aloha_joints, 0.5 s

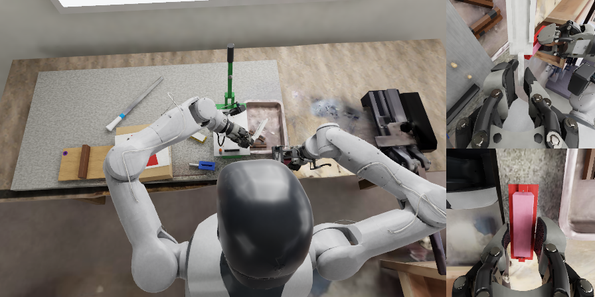R joints -123 24 130 -119 5 -41 54, 326 -207 54, -2 39 -92, 100 -6 -4, 33. L joints 153 69 -150 -78 -81 0 -55, 406 -65 110, -27 -75 -61, -20 -58 79, 7. Camera 57 57 1015, 34 -1 -94, -6 -100 -1
[2.667, 1.202, -2.614, -1.368, -1.415, -0.006, -0.967, 0.05, -2.151, 0.424, 2.267, -2.081, 0.090, -0.719, 0.945, 0.27]

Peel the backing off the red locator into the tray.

[2.597, 1.651, -2.631, -1.170, -1.505, 0.538, -0.506, 0.00, -2.217, 0.389, 2.244, -2.156, -0.105, -0.683, 0.891, 0.18]
